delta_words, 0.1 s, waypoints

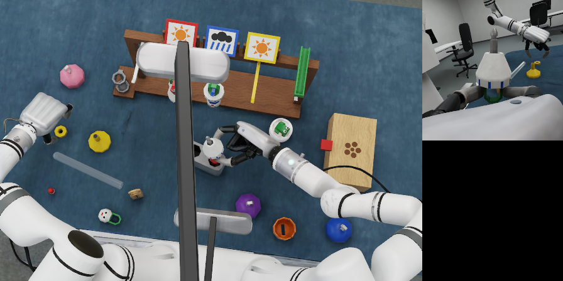R 12 1183 290, -94 15 -30, -25 24 94, 25, tips -1 94 124, -16 117 151, -14 79 81, -30 80 71, -46 83 61. L -390 1300 387, 20 98 -9, 40 1 92, 53, tips 2 82 133, 19 131 150, 18 80 81, 34 81 71, 54 79 71. Camera 1354, 0 97 26, 100 0 0

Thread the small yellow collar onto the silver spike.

R right 1 tipaway 0 close 25t500500500i500499500 L left 10 down 4 away 2 tipaway 1 tipleft 1 close 1t500501499i500499500
